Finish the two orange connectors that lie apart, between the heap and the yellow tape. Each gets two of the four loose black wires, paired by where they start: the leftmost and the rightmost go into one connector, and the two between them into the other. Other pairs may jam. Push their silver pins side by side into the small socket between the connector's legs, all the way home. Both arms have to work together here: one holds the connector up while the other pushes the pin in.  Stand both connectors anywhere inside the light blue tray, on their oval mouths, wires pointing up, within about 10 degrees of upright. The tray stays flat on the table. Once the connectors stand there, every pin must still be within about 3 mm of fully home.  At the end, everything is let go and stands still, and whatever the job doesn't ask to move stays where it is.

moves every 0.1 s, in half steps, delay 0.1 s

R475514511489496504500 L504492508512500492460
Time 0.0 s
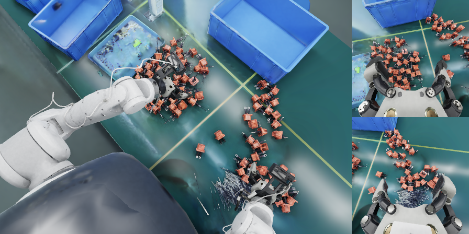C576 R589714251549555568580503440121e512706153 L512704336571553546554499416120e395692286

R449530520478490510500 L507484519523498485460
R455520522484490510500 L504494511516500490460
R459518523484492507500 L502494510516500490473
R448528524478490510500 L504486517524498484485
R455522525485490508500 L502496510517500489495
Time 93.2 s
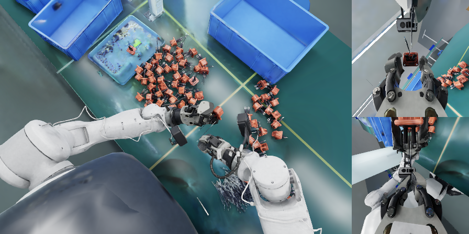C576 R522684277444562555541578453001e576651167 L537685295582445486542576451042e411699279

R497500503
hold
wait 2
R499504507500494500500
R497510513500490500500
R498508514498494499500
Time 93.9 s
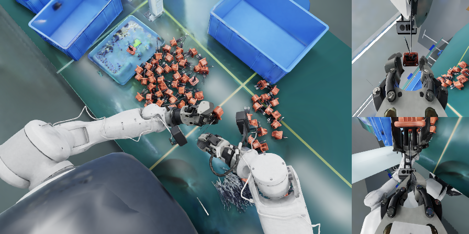C576 R521685278443562554542579454001e576651169 L537685295582445486542576451042e411699279

R501506511
R505502509
R508500509
R511498509
R512500510
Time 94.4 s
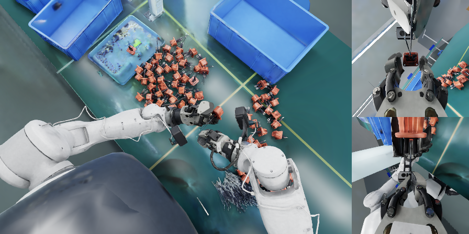C576 R522686281442562552543578454001e576650173 L537685295582445486542576451042e411699279

R512500510
R511500512
R511500509
R511500509e502488507
R511500509e502486507
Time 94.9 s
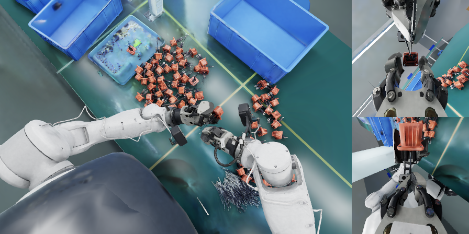C576 R524687284442562552543578455001e576650175 L537685295582445486542576451042e411699279

R511500509
R508500506
R505498504
hold
hold
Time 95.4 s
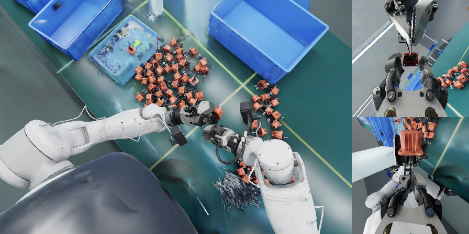C576 R525687285442562552543578455001e576648176 L537686295583445486542576451042e411699279

hold
hold
hold
R503500500500500500514
R503500500500500500510
R502500501500500500506
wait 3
R502494494
R507488488
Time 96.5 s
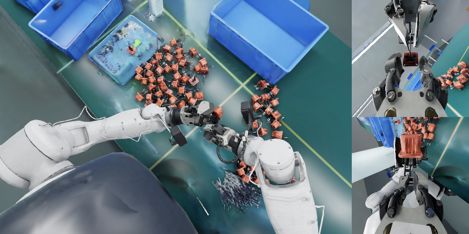C576 R526687285442562552543578454010e576648176 L537685295582445486542576451042e411699279

R523472472
R536460460
R529472475
R529488475 L485508527492492504490
R532496462 L472514552482484506490
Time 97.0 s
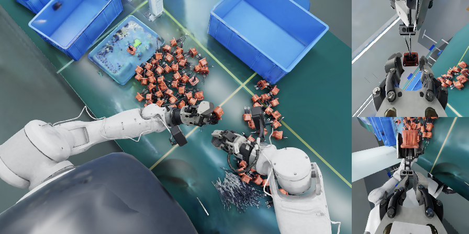C576 R532681279442562552543578455010e577645169 L537686296583445487542576450042e410699278

R533498467 L473516548482486506490
R531500466 L473516545482486506490
R535500459 L466516555479482506490
R534502466 L470514545485484506490
R516502484e496508483 L471514544485484506490
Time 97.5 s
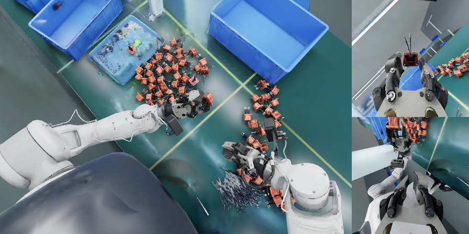C576 R540680270442562552543578455010e576644161 L530689310586449509546569444042e404699275

R504502495e498510496 L465518554479482506490
L467516545483486504490
L467516543483486504490
L460518550479484506490
L463516544482486506490
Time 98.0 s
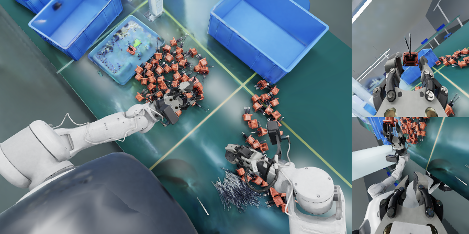C576 R541680268442562552543578455010e576644159 L522693322585457529552561440042e398697271

L461516543483486504490
L457518548479484503490
L461518543481486505490e476490498
L460516542483486504490e476488501
L454518548481486505490
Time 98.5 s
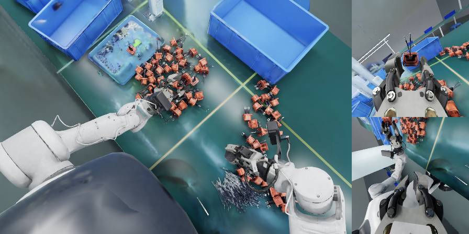C576 R541680268442562552543578455010e576645159 L511698335581468549558552437042e392695268

L457518542482486503490
L455516541483486504490
L450518544479486503490
L452516541481488505490
L451516540481488505490
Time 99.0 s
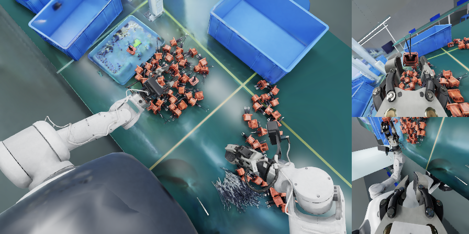C576 R541680268442562552543578455010e576645159 L501703346575480563564543436042e387693266

L447518541479486503490
L449518538482486503490
L449518538482488503490
L445520540479488503490
L445518537482488503490
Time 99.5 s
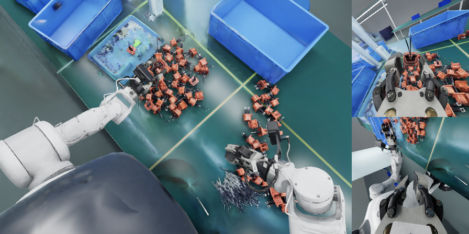C576 R541680268442562552543578454010e576645159 L488708356568495574571532437042e383690264

L445518535480488502490
L441520536477488502490
L442518538480488502490
L442518535480490502490
L440522534479490500490
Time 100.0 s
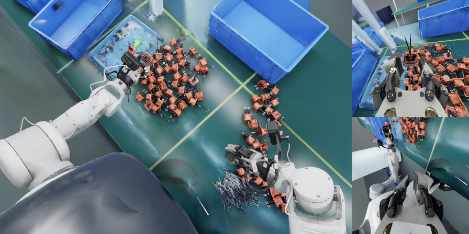C576 R541680268442562552543578454010e576645159 L472715367559514580577519440042e379687263

L438520534480490502490
L438524534480490502490
L435526534479490500490
L435526534479492500490
L461514522489496501490
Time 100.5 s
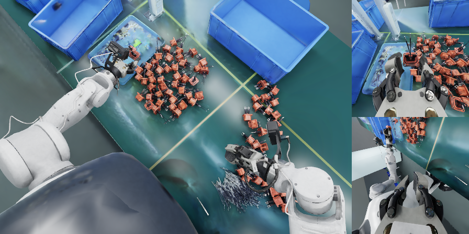C576 R541680268442562552543578454010e576645159 L458721374553528580582508443042e376685264

L461516522489496501490
L449528523481496497490
L436532532480494499490
L447544532486494501490
L462552533492496501490
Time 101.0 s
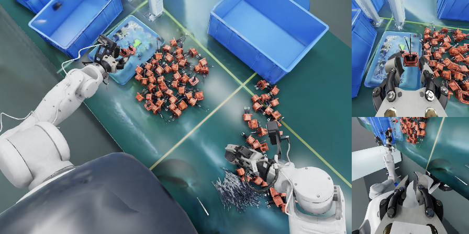C576 R541680268442562552543578454010e576645159 L445729381550540577584499446042e375683267

L474554528493498499490
L483532517
L491526514
L497530513
L495532512
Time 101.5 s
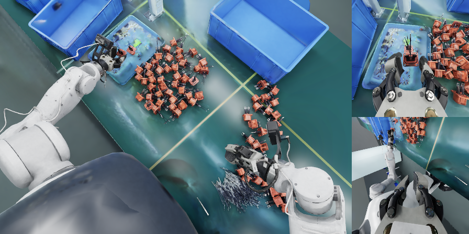C576 R541680268442562552543578454010e576645159 L441738385549542576585497447042e376684271

L497526510
L497520510
L498516509
L499514507
L499512507
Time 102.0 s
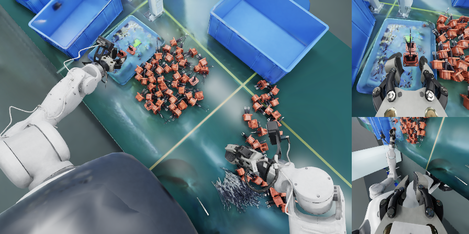C576 R541680268442562552543578454010e576645159 L440744387549543576585497447042e379686273

L499512507
L499512507
L500508503
hold
hold
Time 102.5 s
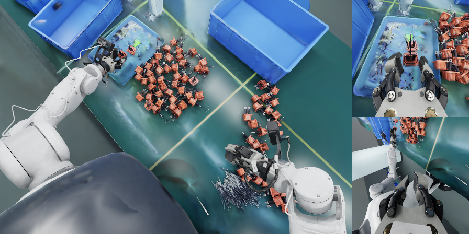C576 R541680268442562552543578454010e576645159 L440746388549543576585497447042e380687274

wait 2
L500512503
L500526503
L500530500
L501528498
L501522498
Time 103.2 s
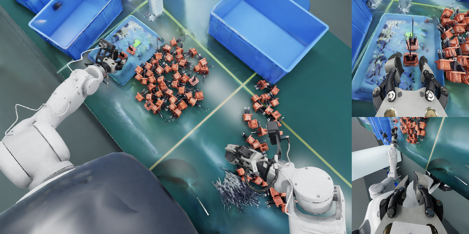C576 R541680268442562552543578454010e576645159 L440751389549542576585497447042e382688275

L498518499
L500512500
L501508498
L501504498
hold
